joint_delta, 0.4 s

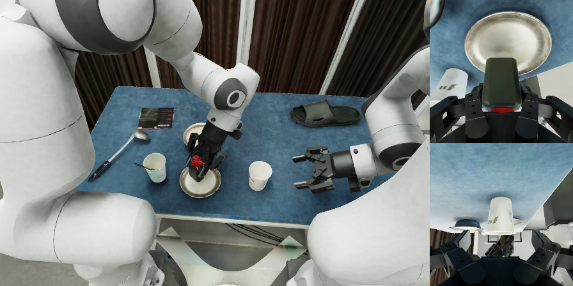R joints 3 5 -29 -161 64 112 -31, 290 -199 99, 8 86 -50, -100 9 0, 85. L joints 0 18 -30 -135 16 109 -48, 300 102 83, -47 43 -77, -65 -76 -2, 46. Camera -149 17 746, 64 4 -77, 6 -100 0

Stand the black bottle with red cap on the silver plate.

R500500500500500500500501 L495516502511483500499460
